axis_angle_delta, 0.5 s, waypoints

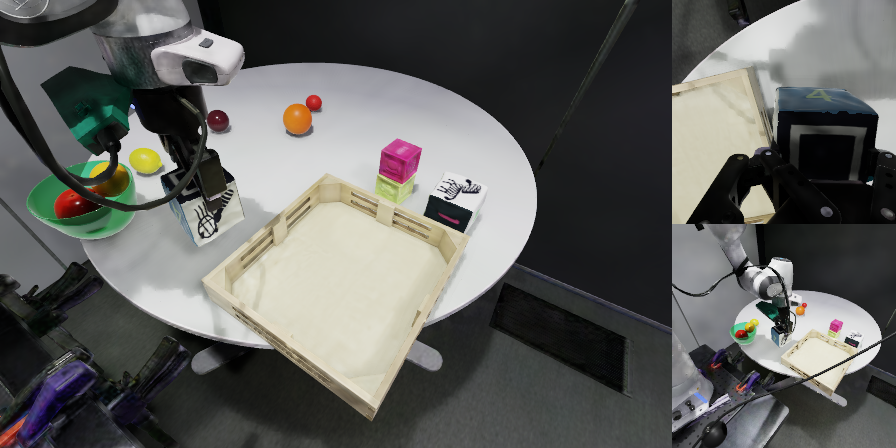R 449 -68 127, -1 2 -100, 26 96 1, 72. Camera 249 -425 444, 58 37 -72, 55 -84 1

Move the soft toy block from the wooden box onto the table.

position: 0.7 3.3 -4.8; rotation: -0.75 -0.14 -0.64 1.4; gripper: 3.1
